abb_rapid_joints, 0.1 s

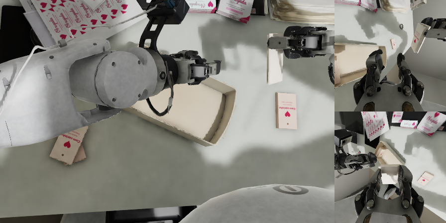R joints 1 -19 0 -120 31 25 44, 385 -138 254, 26 58 -77, 25 -81 -52, 47. L joints 21 -39 0 -117 -33 15 -13, 353 -12 203, 25 -80 -55, -27 -60 75, 37. Camera 146 206 876, 18 -20 -96, -5 -98 20
T_ROB_R: MoveAbsJ [1.0,-18.9,-0.4,-120.3,31.0,25.4,43.8], vmax, fine, tool0;
T_ROB_R: g_MoveTo 47.3;
T_ROB_L: MoveAbsJ [21.3,-39.1,0.1,-116.6,-32.6,14.7,-13.0], vmax, fine, tool0;
T_ROB_L: g_MoveTo 37.0;

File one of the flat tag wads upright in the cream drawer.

T_ROB_R: MoveAbsJ [0.7,-18.5,0.4,-120.5,32.7,24.6,42.4], vmax, fine, tool0;
T_ROB_R: g_MoveTo 31.8;
T_ROB_L: g_MoveTo 36.1;
